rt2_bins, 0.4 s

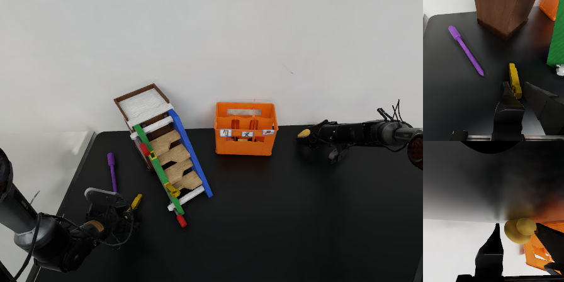R 568 -280 19, 57 53 -63, -67 75 2, 66. L 295 299 22, 67 -19 -72, -28 -96 0, 30. Camera 27 36 628, 65 3 -76, -1 -100 -4

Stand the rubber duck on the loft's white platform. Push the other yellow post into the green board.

0 128 128 128 128 128 128 85 128 128 127 129 129 128 177
